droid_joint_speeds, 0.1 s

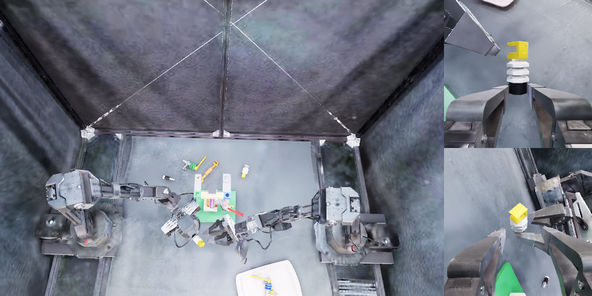R joints -7 21 40 -30 -49 -50, -27 40 95, -28 92 -28, 34 37 86, 42. L joints 19 7 43 -71 43 122, -15 94 70, -53 -49 -70, -68 73 0, 20. Camera -214 17 1256, 43 -1 -90, 2 -100 3

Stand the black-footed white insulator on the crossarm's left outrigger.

[0.00, 0.00, 0.00, 0.00, 0.00, 0.00, 0.29, 0.00, 0.00, 0.00, 0.00, 0.00, 0.00, 1.00]
